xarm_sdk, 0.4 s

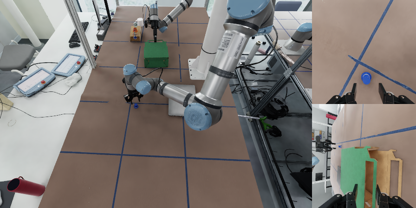R 437 -256 125, -5 80 -60, 5 -59 -80, 44. L 558 421 67, 0 0 -100, -89 -46 0, 55. Camera 378 1109 1013, 2 -58 -82, -100 -4 -1
right.set_servo_cartesian([436.7, -256.2, 124.6, -126.6, -0.4, 3.9])
right.set_gripper_position(425)
left.set_servo_cartesian([558.3, 420.5, 67.3, 179.9, 0.0, -62.8])
left.set_gripper_position(535)

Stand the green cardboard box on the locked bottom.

right.set_servo_cartesian([436.1, -245.6, 134.3, -126.5, -0.3, 4.3])
right.set_gripper_position(243)
left.set_servo_cartesian([558.0, 420.7, 67.2, 179.9, 0.0, -62.9])
left.set_gripper_position(530)
